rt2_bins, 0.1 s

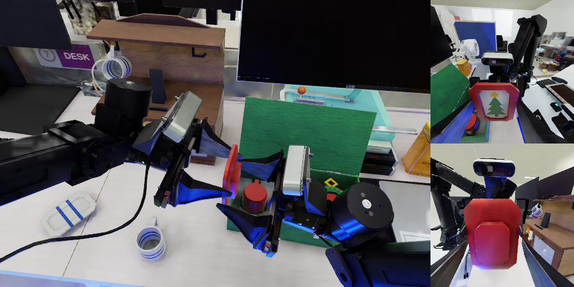R 256 1 226, 15 97 20, 99 -16 1, 85. L 257 8 255, -15 -98 -15, -99 15 0, 70. Camera -17 -6 607, 68 8 -72, 12 -99 0

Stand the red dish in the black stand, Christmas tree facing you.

0 127 119 125 125 131 126 68 129 136 129 127 127 127 80
